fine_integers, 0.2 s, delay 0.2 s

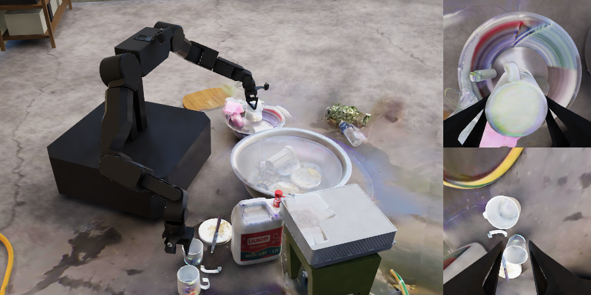R 370 -523 154, 10 -11 -99, -99 -12 -9, 44. L 316 583 179, 26 5 -96, 34 -94 4, 83. Camera 871 -1465 1331, -28 78 -56, 94 34 0
37046,-52287,15361,23273,-20799,2281,4359,31554,58316,17859,-30623,-5414,-4208,8281

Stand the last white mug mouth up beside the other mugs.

37588,-46793,19584,26128,-20236,3392,4412,33198,55600,20614,-32630,-4856,-4824,4206
